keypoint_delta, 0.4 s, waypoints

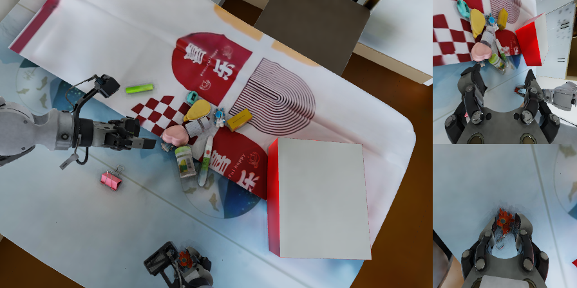R -73 739 -127, -32 87 39, 78 0 63, 36. L -158 605 153, 81 58 7, 54 -71 -46, 83. Camera 754, 0 97 22, 100 0 0

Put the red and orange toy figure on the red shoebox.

R508465503506500504496500495 L500500500503497498498503502
